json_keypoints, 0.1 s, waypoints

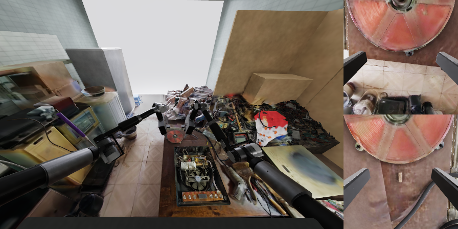R 726 -121 52, 3 21 -98, 100 -7 1, 73. L 720 47 55, 2 -21 -98, -99 -12 0, 81. Base. Camera 137 1 691, 81 0 -59, 0 -100 1
{"right": {"points": [722.4, -145.5, 169.6, 679.2, -117.6, 51.6, 771.9, -124.1, 52.7]}, "left": {"points": [716.7, 72.2, 172.4, 669.2, 40.9, 55.2, 769.8, 52.6, 55.1]}, "base": [0.0, 0.0, 0.000]}

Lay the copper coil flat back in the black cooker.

{"right": {"points": [722.6, -143.7, 149.5, 678.0, -116.0, 31.9, 771.3, -122.8, 32.1]}, "left": {"points": [717.5, 76.9, 151.1, 671.2, 45.6, 33.7, 770.4, 56.7, 34.1]}, "base": [0.0, 0.0, 0.001]}
